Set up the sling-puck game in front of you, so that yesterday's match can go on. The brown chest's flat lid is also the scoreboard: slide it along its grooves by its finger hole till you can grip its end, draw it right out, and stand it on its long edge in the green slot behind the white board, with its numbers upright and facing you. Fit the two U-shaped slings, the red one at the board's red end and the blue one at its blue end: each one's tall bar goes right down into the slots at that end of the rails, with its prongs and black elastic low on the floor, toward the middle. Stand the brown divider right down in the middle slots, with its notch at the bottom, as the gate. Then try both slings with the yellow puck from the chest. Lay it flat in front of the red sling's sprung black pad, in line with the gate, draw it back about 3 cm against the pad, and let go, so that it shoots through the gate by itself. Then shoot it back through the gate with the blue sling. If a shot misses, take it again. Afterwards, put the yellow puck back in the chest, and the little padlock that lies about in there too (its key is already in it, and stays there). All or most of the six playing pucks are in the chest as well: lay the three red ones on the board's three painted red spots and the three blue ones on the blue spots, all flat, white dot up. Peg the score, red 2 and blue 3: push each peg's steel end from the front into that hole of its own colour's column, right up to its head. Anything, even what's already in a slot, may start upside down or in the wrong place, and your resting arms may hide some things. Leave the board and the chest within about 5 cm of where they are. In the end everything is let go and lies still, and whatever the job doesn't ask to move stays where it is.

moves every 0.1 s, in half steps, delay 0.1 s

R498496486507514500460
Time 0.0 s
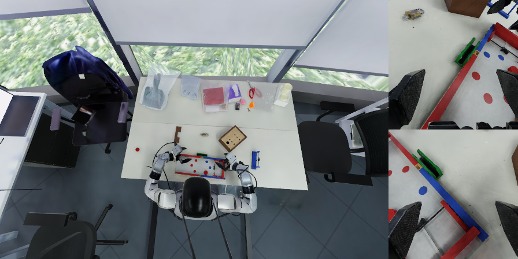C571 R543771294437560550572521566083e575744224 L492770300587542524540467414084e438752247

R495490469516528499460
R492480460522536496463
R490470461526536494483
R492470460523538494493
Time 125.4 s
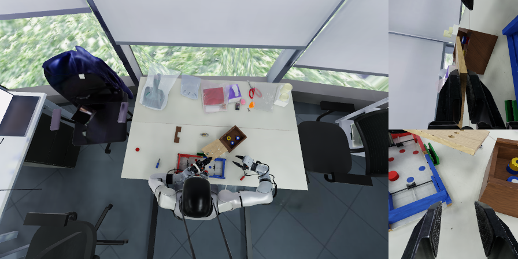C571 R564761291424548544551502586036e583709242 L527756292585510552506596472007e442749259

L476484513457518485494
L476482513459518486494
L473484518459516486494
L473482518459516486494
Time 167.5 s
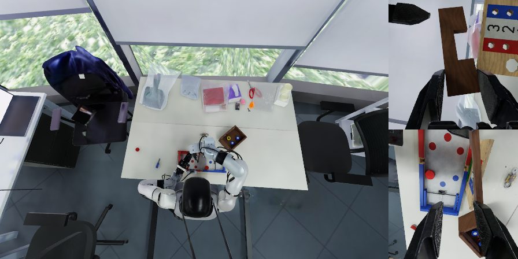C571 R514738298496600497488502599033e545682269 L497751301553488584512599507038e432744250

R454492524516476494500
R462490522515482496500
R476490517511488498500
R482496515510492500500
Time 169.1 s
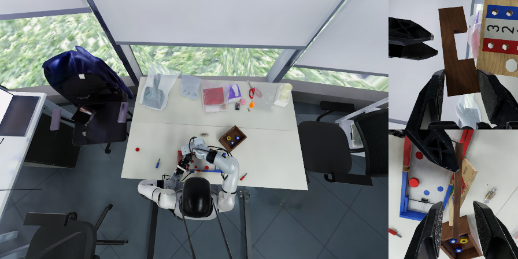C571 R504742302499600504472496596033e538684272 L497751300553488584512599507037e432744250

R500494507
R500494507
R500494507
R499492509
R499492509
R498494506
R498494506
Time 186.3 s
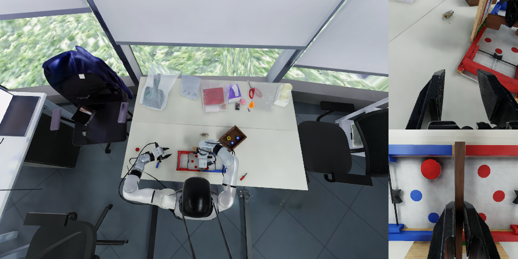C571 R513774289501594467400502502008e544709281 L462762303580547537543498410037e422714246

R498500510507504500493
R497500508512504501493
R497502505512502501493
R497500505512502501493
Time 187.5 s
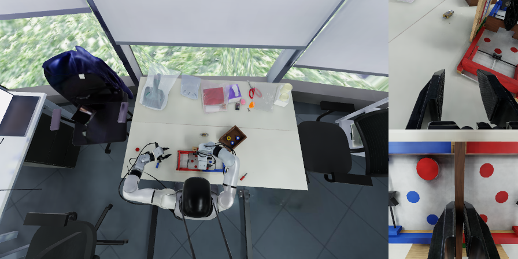C571 R513776289500597476400501504008e546707281 L462762303580547537543498410037e422714246

R498512499
R498512499504500501493
R498512499
R498512499
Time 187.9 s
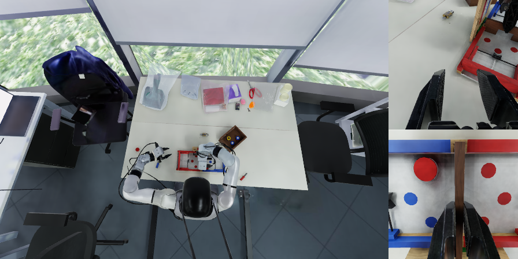C571 R513778289499597477400500504008e546708281 L462762303580547537543498410037e422714246

R500500500
hold
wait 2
R499500494
R499500492500504500493
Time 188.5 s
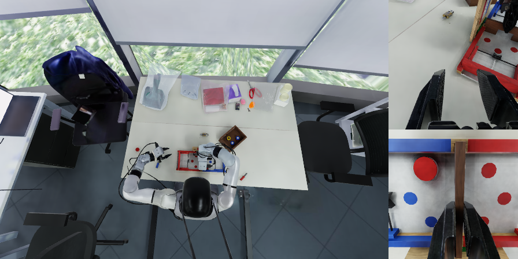C571 R513778289500597478400500504008e546707280 L462762303580547537543498410037e422714246

R498500486
R497500480500504500493
R497500476
R495502472497504500493
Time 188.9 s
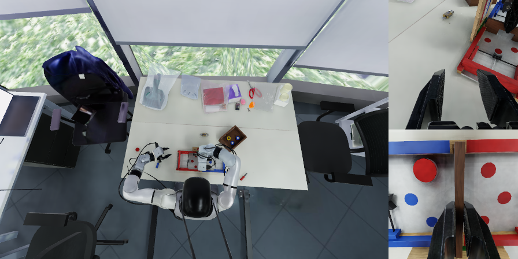C571 R513777288499598480400501507008e547706280 L462762303580547537543498410037e422714246

R496502471
R496502471
R495502472494502501493
R495502472
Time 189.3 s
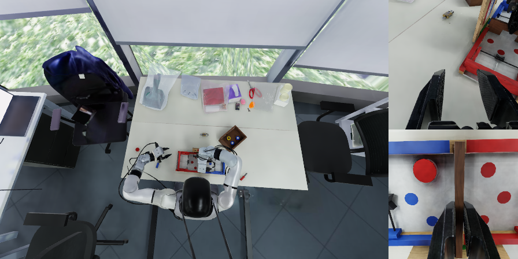C571 R513777286499598481400501510008e548705280 L462762303580547537543498410037e422714246

R495502469494502501493
R495502472494500501493
R497504476494500501493
R498506482494498501493
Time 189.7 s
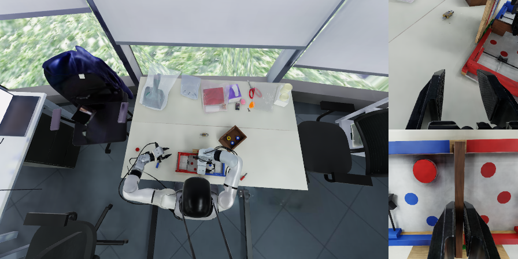C571 R512777284499598481401501511008e548704279 L462762303580547537543498410037e422714246

R499506484494498501493
R499506484494498501493
R499506484494498501493
R499504484494498501493
R499504484494498501493
R499504484494498501493
R499506484494498501493
R499506484494498501493
R499504484494498501514
R499504484494498501512
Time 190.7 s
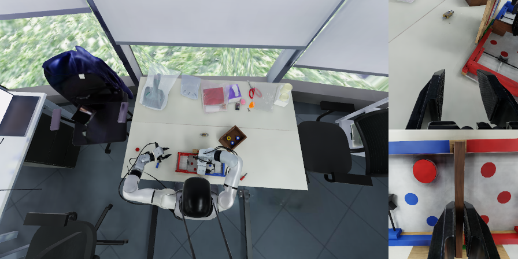C571 R512777284498598481401500512010e548704279 L462762303580547537543498410037e422714246

R499504484494498501509
R497502493
R499500494
R499500494
R498500496
R498500496
R498500496
R500500497
R498500496
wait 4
R500482500
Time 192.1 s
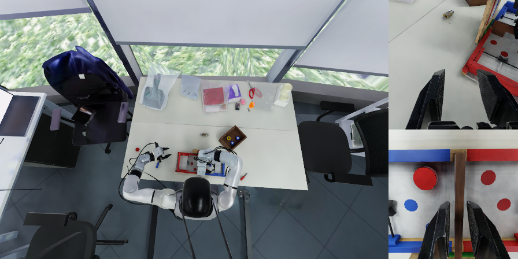C571 R512778282498598478401500510018e549704279 L462762303580547537543498410037e422714246

R501464506
R507442515499508502518
R512430518498516503518
R522426525498530506510
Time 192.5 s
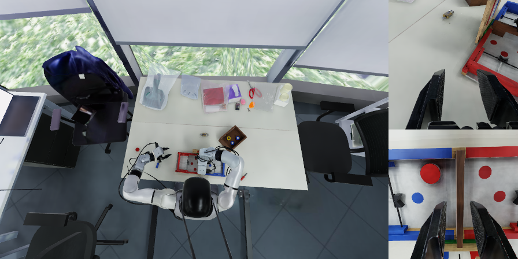C571 R514768284496598478402500518035e552700277 L462762303580547537543498410037e422714246

R526426526496538509500
R530434526496544509500
R530440526495544511500
R531448529496544509500
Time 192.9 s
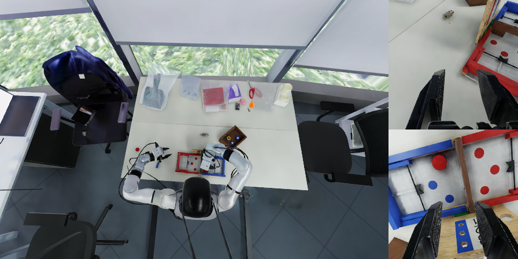C571 R519758288487597478408496539036e558695273 L462762303580547537543498410037e422714246

R531452532496544509500
R531458532497546508500e533498474
R533460533499546509500e530500475
R530462533498546510500
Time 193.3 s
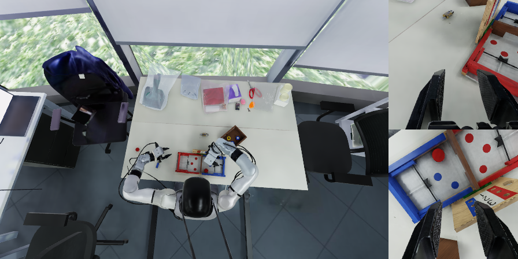C571 R525751293476595481422493563036e564694268 L462762303580547537543498410037e422714246

R531464532498546510500
R532466535498546510500
R533468533499546509500
R535474534499546509500
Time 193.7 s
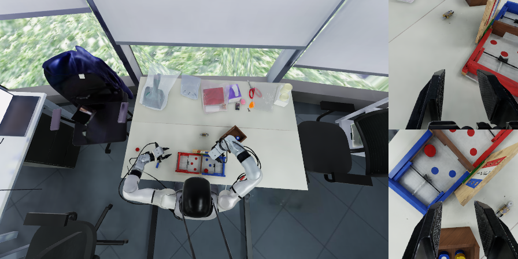C571 R531746298467593486442491581036e568694264 L462762303580547537543498410037e422714246

R535476534499546509500
R535480534499546509500
R535482534498548510500
R536486535498548510500
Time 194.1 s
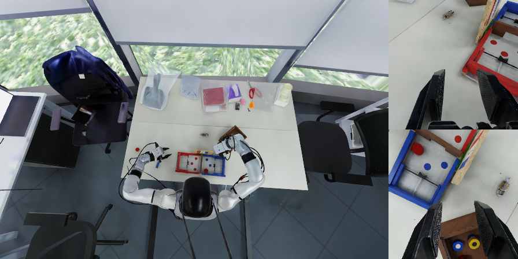C571 R537743303459591495467491594036e570694262 L462762303580547537543498410037e422714246

R535488537499548509500
R536494535497548508500
R539498535497548508500
R539500535498548510500
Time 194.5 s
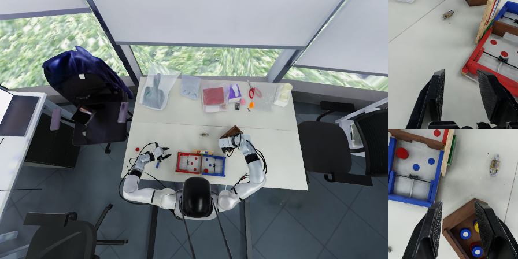C571 R543742309455589505494492600036e571695261 L462762303580547537543498410037e422714246

R539504535498548510500
R539506535498548510500
R539508535499548509500
R542512534499548509500
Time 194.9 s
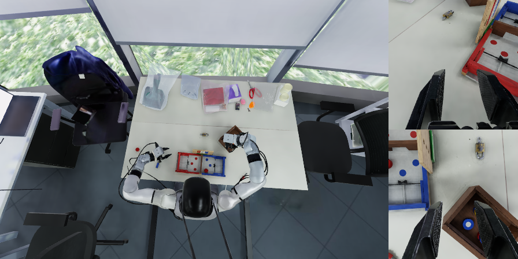C571 R549744314453587516522494597036e572696261 L462762303580547537543498410037e422714246

R542516534497548508500
R542522534497548508500
R539524535499546509500
R536528532499542509500
